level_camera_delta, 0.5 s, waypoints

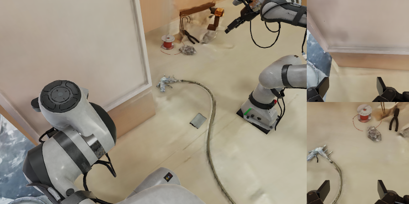R 444 546 983, -32 88 36, 76 1 65, 90. L -285 558 333, -33 88 33, 75 4 66, 90. Camera 945, 0 78 63, 100 0 0

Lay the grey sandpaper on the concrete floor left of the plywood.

L676595588485547500500
